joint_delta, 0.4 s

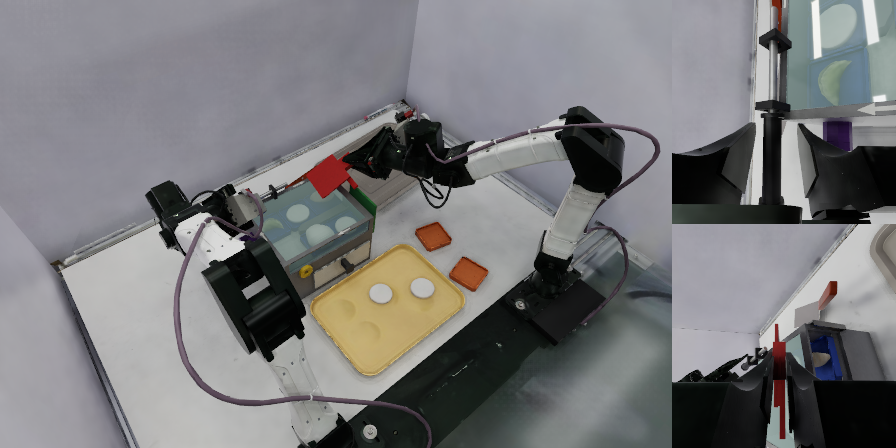R joints 27 93 55 23 13 69, 448 -86 221, 94 23 -25, -12 -45 -89, 12. L joints 1 117 94 -30 61 93, 507 190 176, 32 -86 -39, -77 0 -63, 46. Camera -154 415 903, 52 -39 -76, -61 -80 0

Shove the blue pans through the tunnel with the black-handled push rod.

R505578415764505660488 L500500500501500500499
